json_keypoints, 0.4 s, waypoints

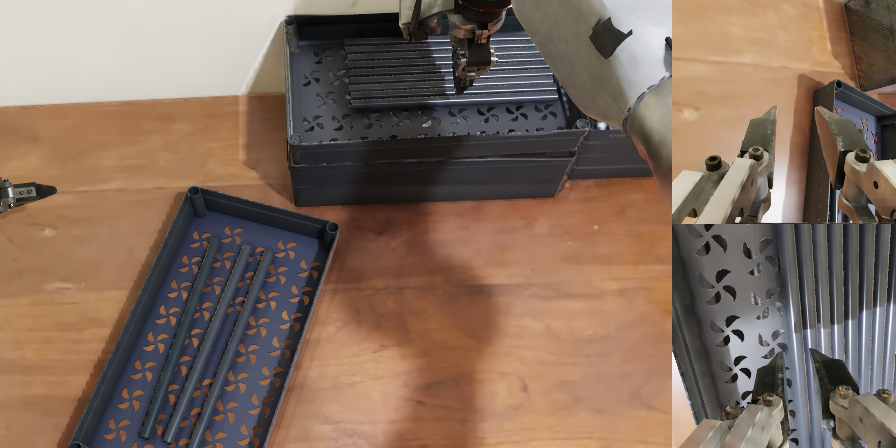R 721 -177 153, 14 0 -99, 99 4 14, 19. L 590 303 130, 52 -55 -66, -14 -81 57, 26. Camera 109 -17 880, 50 -1 -86, -2 -100 0
{"right": {"points": [704.8, -176.8, 271.7, 701.9, -177.5, 150.1, 740.5, -176.0, 155.5]}, "left": {"points": [528.6, 369.6, 209.0, 587.2, 284.7, 143.5, 593.8, 322.1, 117.2]}}

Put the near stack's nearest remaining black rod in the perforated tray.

{"right": {"points": [706.9, -178.7, 236.8, 703.6, -179.1, 115.2, 742.9, -177.5, 120.6]}, "left": {"points": [528.7, 369.7, 208.9, 587.0, 284.7, 143.3, 593.7, 322.3, 116.9]}}
